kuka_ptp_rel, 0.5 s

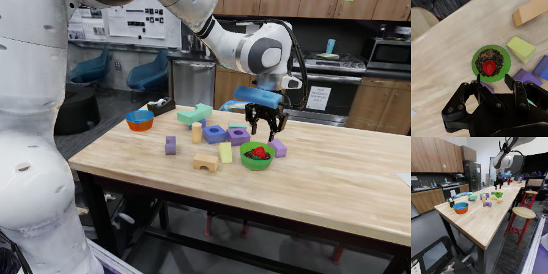R joints -20 16 -6 -109 1 125 -10, 556 -269 101, -2 -2 -100, 29 96 -2, 64. Camera -141 -401 478, 78 38 -49, 45 -89 2

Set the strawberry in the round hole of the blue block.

PTP_REL {A1 0.09, A2 -0.18, A3 -0.11, A4 -0.40, A5 0.01, A6 0.54, A7 -0.13}
GRIP(64.1)
